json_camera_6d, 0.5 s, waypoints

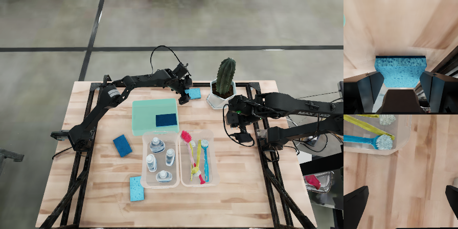R 253 49 812, -34 34 88, -12 -94 31, 79. L 98 -118 1066, 61 28 74, -11 -90 43, 53. Camera 928, -1 -42 -91
{"right": {"position": [0.253, 0.049, 0.812], "rotation": [-0.934, -0.001, -0.358, -0.119, -0.942, 0.314], "gripper": 0.079}, "left": {"position": [0.098, -0.118, 1.066], "rotation": [-0.786, 0.341, 0.516, -0.109, -0.898, 0.427], "gripper": 0.053}}

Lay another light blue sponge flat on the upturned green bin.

{"right": {"position": [0.204, 0.013, 0.825], "rotation": [-0.810, -0.020, -0.586, -0.090, -0.984, 0.157], "gripper": 0.080}, "left": {"position": [0.077, -0.142, 1.001], "rotation": [-0.762, 0.420, 0.493, -0.172, -0.865, 0.471], "gripper": 0.043}}
